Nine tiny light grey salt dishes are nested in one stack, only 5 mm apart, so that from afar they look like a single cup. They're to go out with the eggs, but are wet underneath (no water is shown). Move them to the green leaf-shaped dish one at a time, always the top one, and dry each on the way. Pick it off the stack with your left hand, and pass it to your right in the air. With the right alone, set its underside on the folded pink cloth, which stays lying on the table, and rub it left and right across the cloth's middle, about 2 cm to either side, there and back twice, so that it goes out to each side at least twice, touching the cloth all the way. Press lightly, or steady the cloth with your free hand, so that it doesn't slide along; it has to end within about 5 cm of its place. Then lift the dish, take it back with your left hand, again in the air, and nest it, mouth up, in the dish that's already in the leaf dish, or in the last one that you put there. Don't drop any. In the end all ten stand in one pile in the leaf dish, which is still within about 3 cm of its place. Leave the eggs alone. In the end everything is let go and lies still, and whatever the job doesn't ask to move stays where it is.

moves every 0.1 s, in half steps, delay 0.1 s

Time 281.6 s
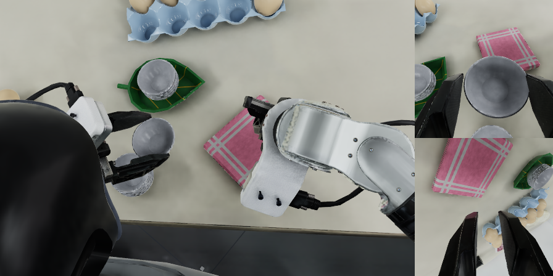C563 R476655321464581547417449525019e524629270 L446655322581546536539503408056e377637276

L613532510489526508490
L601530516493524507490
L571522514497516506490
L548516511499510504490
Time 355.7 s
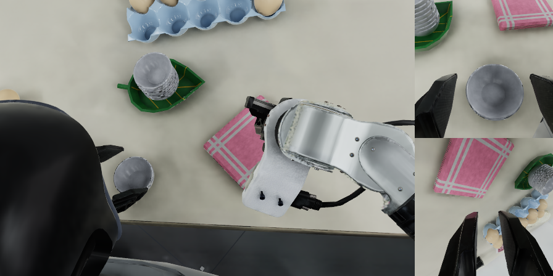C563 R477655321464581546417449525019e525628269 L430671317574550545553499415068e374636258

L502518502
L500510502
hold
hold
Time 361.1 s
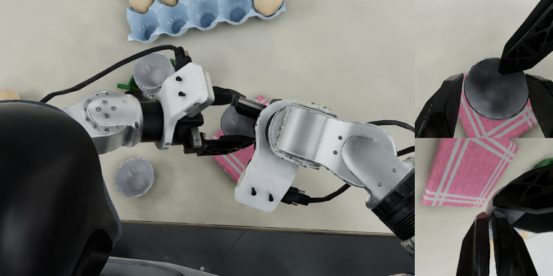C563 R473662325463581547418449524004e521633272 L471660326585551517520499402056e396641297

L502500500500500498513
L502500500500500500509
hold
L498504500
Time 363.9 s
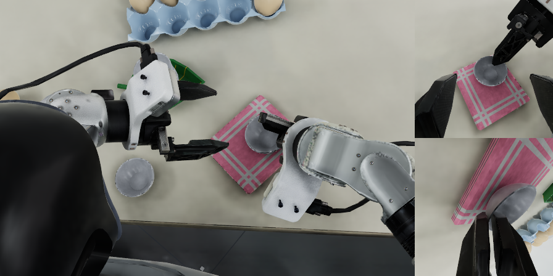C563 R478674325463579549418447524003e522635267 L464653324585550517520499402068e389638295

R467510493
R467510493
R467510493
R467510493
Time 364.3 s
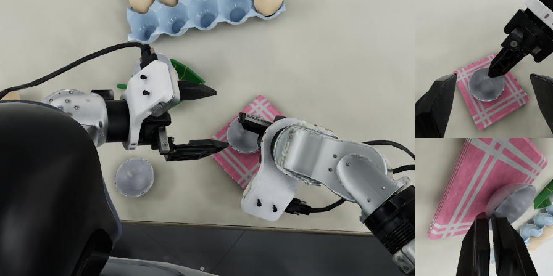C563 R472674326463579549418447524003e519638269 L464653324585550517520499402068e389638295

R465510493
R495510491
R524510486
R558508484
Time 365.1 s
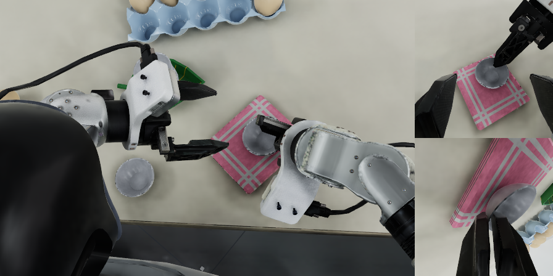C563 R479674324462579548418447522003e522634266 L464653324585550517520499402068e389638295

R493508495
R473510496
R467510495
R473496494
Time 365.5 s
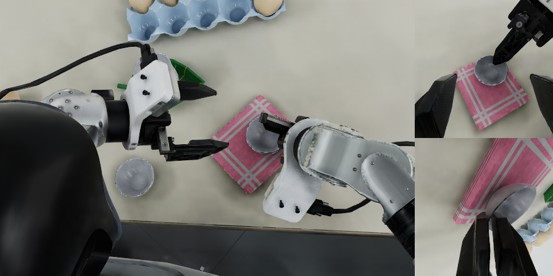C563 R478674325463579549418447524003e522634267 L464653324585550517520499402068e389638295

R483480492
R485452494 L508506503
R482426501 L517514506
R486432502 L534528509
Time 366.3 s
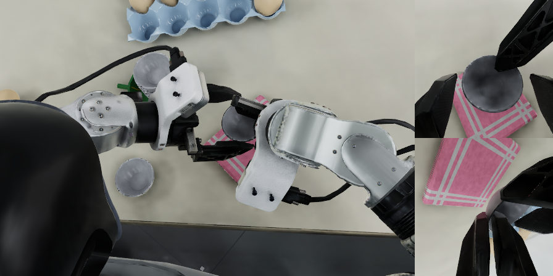C563 R474662325464581547417450524003e521633272 L470659325585550516520498402068e395641296

R500496500 L509500505
L505496503
L505496503
L505496503
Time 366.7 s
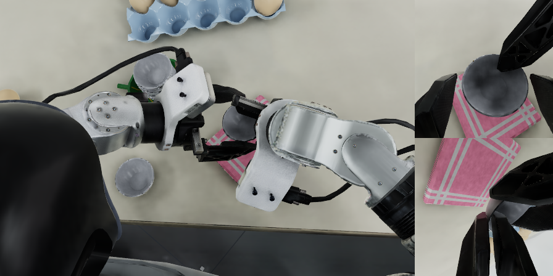C563 R474662325464581546417450524003e521633272 L471660325584551516520498402068e396641297

L505496503
L502496502
hold
hold
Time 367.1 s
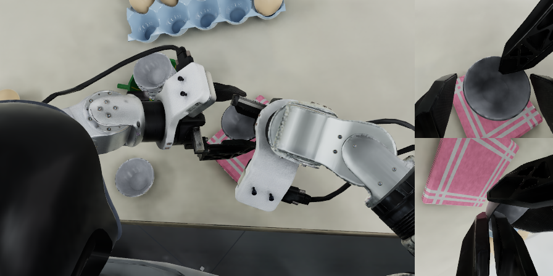C563 R474661325464581547417449524003e521633272 L472660326585551517520499402068e396641297

hold
L502500500500500498477
L502500500500500498477
L500500500500500500488
L500502500500500500490
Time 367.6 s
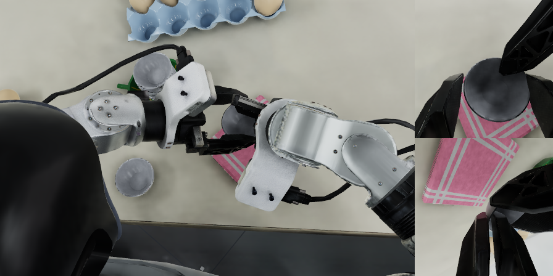C563 R474661325464581547417449524003e521633272 L472660326585550517520499402056e396641297

L500502500500500500490
L500500500500500500490
R500500500500500500517 L498502500
R500500500500500500517 L500500498
R500500500500500500512 L500500500
L500500500
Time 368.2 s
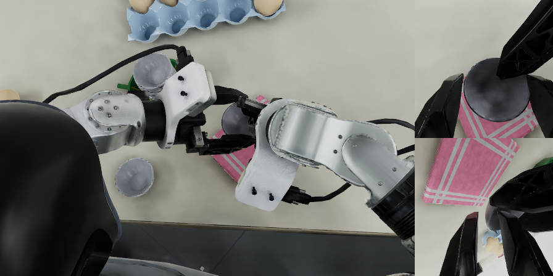C563 R474661325464581547417449524018e521633272 L472660326585550517520499402056e396641297

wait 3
R507484491
R516468482
R517464477 L486498512500494500490
R513466480 L471494524500488500490
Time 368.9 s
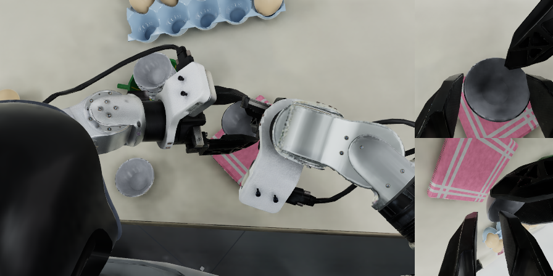C563 R476658323465581547417450524019e523631271 L472660326585550517520499402056e396641297

R506480487 L439490553500474500490
R503492494 L416486574500464498490
L399486589500458498490
L398486595500456498490
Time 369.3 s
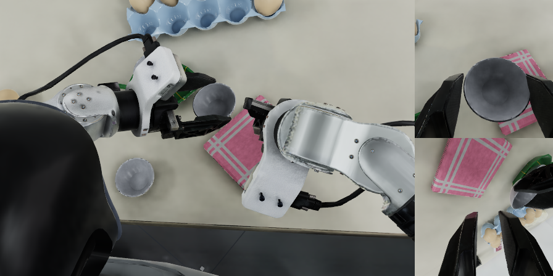C563 R476655321464580547417449523019e525628269 L460659336580551531536500407056e391640295

L405490588502460498490
L410496581501462496490
L433502558502472498490
L452504543502480500490
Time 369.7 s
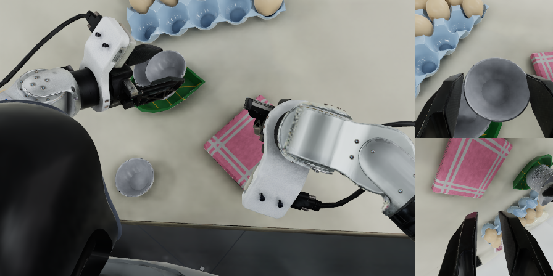C563 R476655321464581547417449524019e525628269 L445659350571551548557499418056e387638293

L475502522502490500490
L486500512
L493496505
L493496505
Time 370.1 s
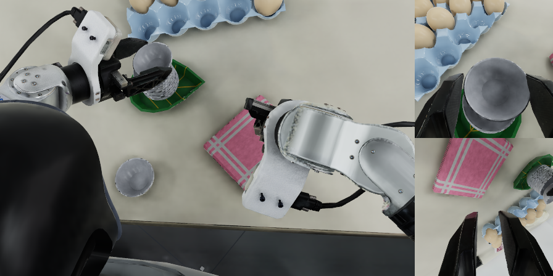C563 R477655321464581547417449524019e525628269 L441660354569550552561499421056e387638292

L495496505
L495498505
L496498503
L498498502
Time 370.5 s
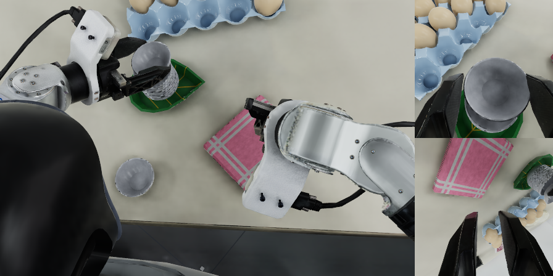C563 R477655321464581547417449524019e525628269 L441660354568550553562499421056e387638292

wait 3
L495504497
L495510495
L495522493
L497528492
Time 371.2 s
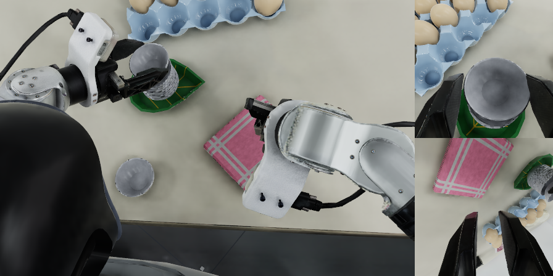C563 R477655321464581547417449524019e525628269 L440660354568550553562499422056e386638292

L499526494
L501522496
L504512497
L504508497
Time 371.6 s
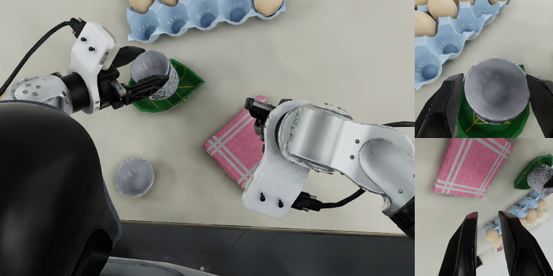C563 R477655321464581547417449524019e525628269 L439664353568550554562500422056e386640290

L504506497498500498514
L504506497496500499513
L502506498498500500509
L501506496
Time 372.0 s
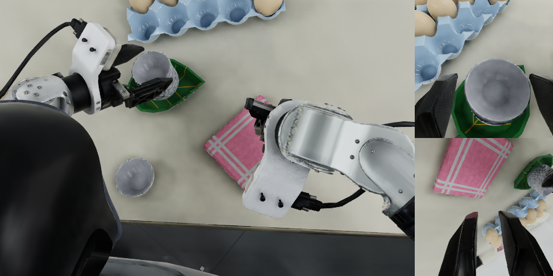C563 R477655321464581547417449524019e525628269 L439664353568550554562499422067e386640290

L503502495
L504502497
L502490498
L500476500
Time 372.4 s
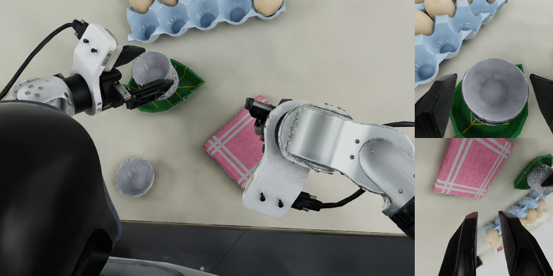C563 R477655321464581547417449524019e525628269 L439665353568550553562499421068e386640290

L495460480500502500500
L490454461500504498500
L481472422500508498500
L475492396502510498500
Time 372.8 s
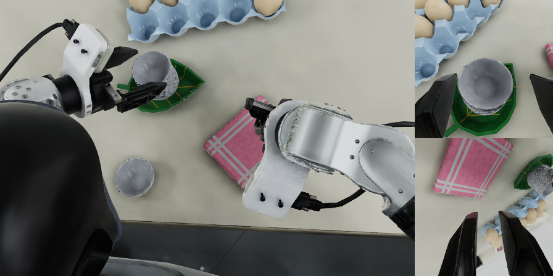C563 R477655321464581547417449524019e525628269 L438660348569551552561499421068e383638286

L476508384504512497500
L480510390508512497500
L483524407510512497500
L483534424512510498500
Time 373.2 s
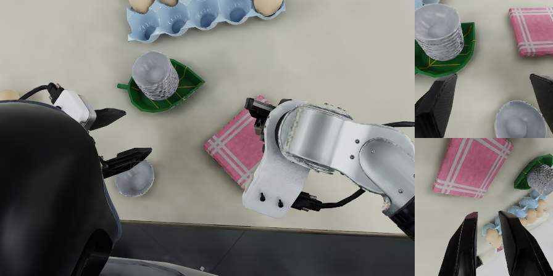C563 R477655321464581547417449524019e525628269 L433664329571553546557496418068e375638271

L490530455510508499500
L496526472506506499500
L498516486
L498512488
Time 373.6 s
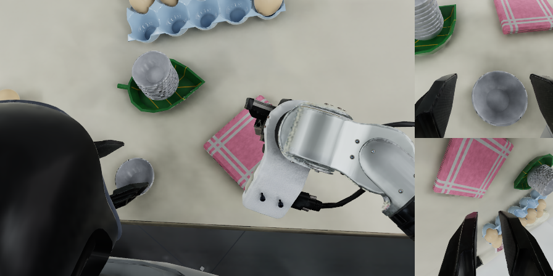C563 R477655321464581547417449524019e525628269 L430670319574549546553500415068e375636259

L499506492
L499506492
L499506492
L499506492
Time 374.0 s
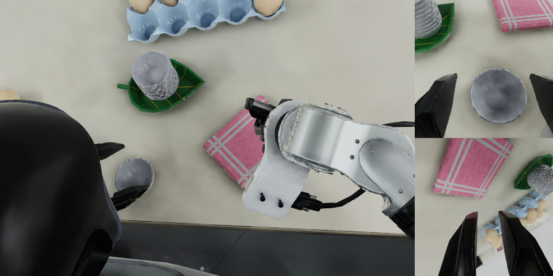C563 R477655321464581547417449524019e525628269 L430670318574549546553500415068e375636258

L499504496
L500504498
L500502498
hold
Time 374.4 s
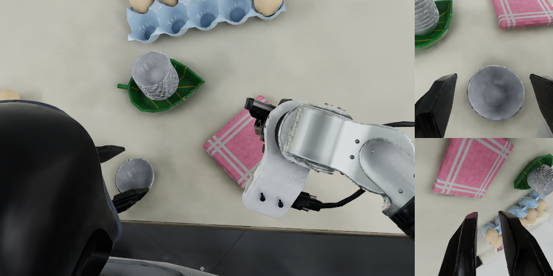C563 R477655321464581547417449524019e525628269 L430671318574550545553499415068e375636258

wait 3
L502508500
L502518500
L502524500
L500522502
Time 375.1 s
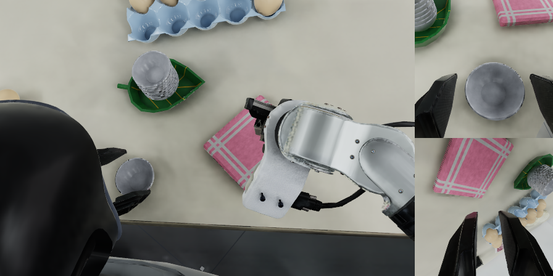C563 R477655321464581547417449524019e525628269 L430672317574550545553499415068e375637258

L500512502
L500506502
hold
hold
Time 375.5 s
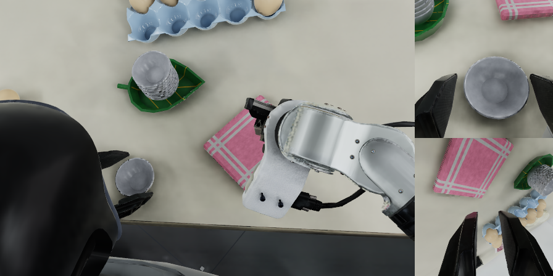C563 R477655321464581547417449524019e525628269 L430675317574550545553499415068e376638258

hold
hold
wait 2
L500500500500500500477
L500500500500500500477
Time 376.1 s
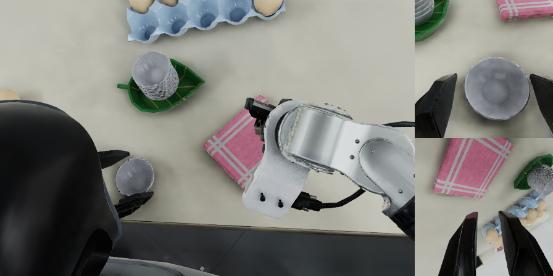C563 R477655321464581547417449524019e525628269 L430675318574550545553499415062e376638258

L500500500500500500488
L500500500500500500490
L500500500500500500490
L500500500500500500490
L500480500
L500460500
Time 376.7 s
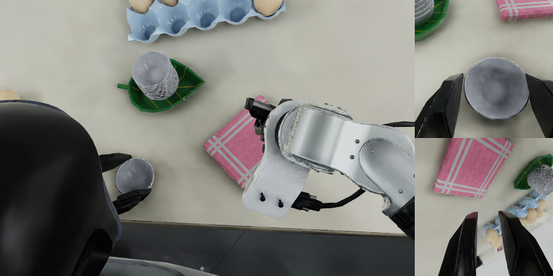C563 R477655321464581547417449524019e525628269 L430675318574550545553499415056e376638258

L510432501500508500490
L518418501500514500490
L564428511500522500490
L605444518498526498490
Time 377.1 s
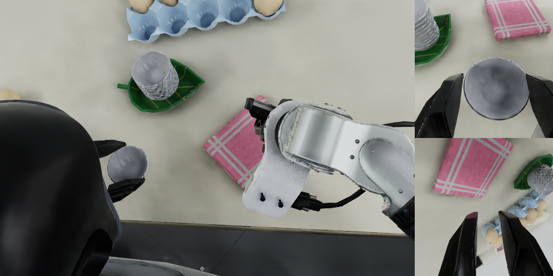C563 R477655321464581547417449524019e525628269 L433664319576550541547501412056e374635264

L632478518494528501490
L635512509488530504490
L624530509489526508490
L611534513491524509490
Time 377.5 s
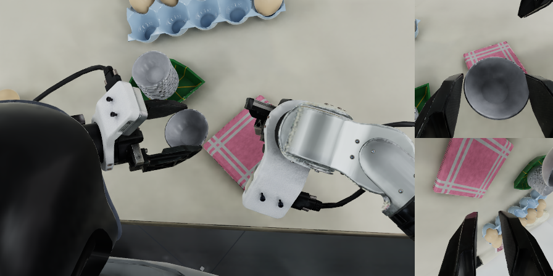C563 R477655321464581547417449524019e525628269 L458656323585546527530501404056e383640285

L575528514495516509490
L548520513497510506490
L521510509
L509498507
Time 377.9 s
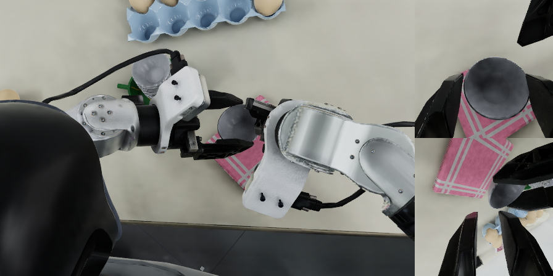C563 R477655321464581547417449524019e525628269 L471660325585550516520498402056e395642296

L501496506
L503492506
L503492506
L503492506
L501492506
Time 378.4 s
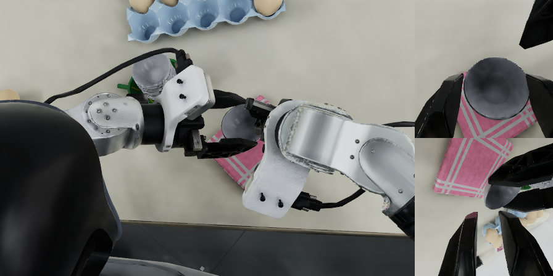C563 R477655321464581547417449524019e525628269 L471660325585551516520498402056e396642296

L501494504
L500496502
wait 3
R497506505
R493514509
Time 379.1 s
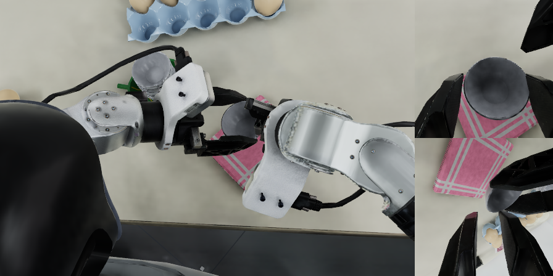C563 R477655321464581547417449524019e524629269 L472660325585550516520499402056e396642296

R486528516
R483538521
R484532518
R492524513
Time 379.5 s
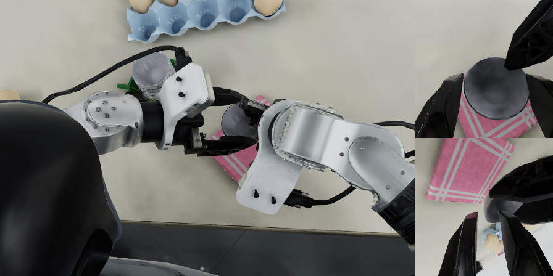C563 R474659323463581547418448525019e523631271 L472659325585550516520499402056e396642296

R495512507500500498480
R496504503500498500480
R498500500500498500493
hold
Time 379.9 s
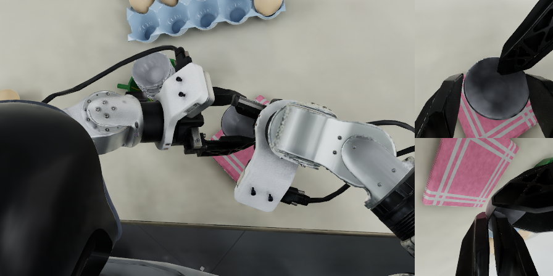C563 R473662325464581547418449525004e521633272 L471660325585550516520499402056e396642296

hold
hold
L500500500500500500514
L500500500500500500513
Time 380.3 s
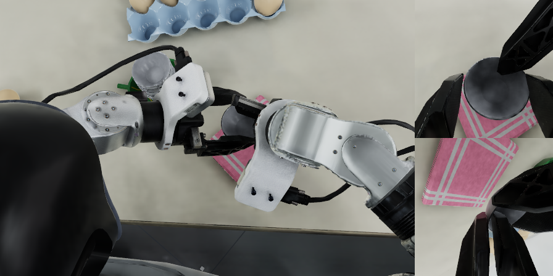C563 R473662325464581546418449525004e521633272 L471659326585550517520499402057e396642297

L500500500500500500508
hold
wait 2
R498512500 L492496499
R500528500 L483488496
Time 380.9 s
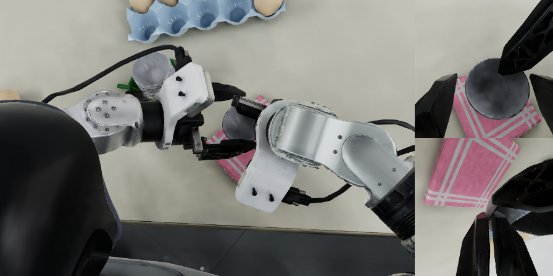C563 R473662324464581546417449525004e521633272 L471659326585550517520499402067e395641296

R502556500 L467476493
R502574500 L456470488
R502562500 L462474489
R504544499 L475480491
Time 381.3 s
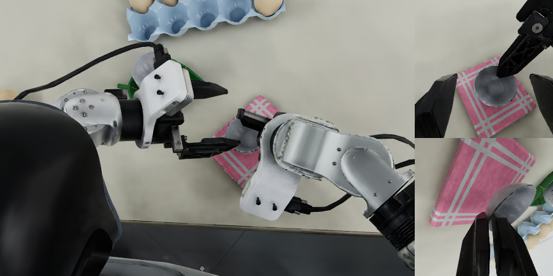C563 R473671324463581546418449525004e520636270 L466655325585550518520501402067e392640296

R492522501 L487492494
R482512501 L494498497
R478510499 L496504499
R477510497 L496506499
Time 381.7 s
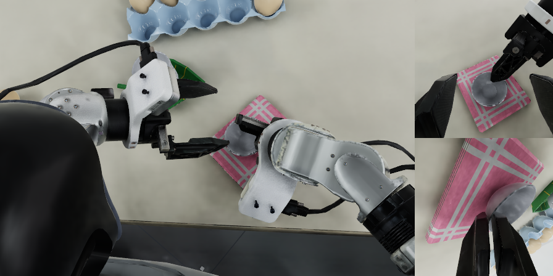C563 R471674325462580547418447524004e518638270 L464653324585549517519500402067e390639295

R477508497 L498504498
R479508497 L496504501
R503508494 L498504500
R527510490
